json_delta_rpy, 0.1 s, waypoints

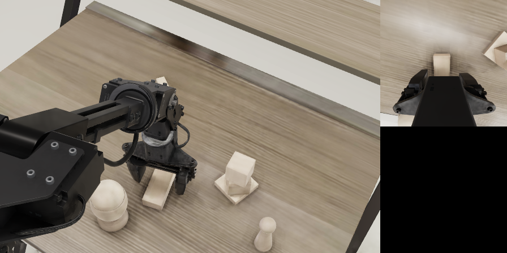R 274 65 38, -2 0 -100, 28 -96 -1, 51. Camera -3 -168 601, 52 34 -78, 55 -83 0

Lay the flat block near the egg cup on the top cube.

{"arm": {"position": {"x": -1.2, "y": 2.4, "z": -6.6}, "rotation": {"roll": 0.4, "pitch": 0.2, "yaw": -0.6}, "grip": 1.00}}
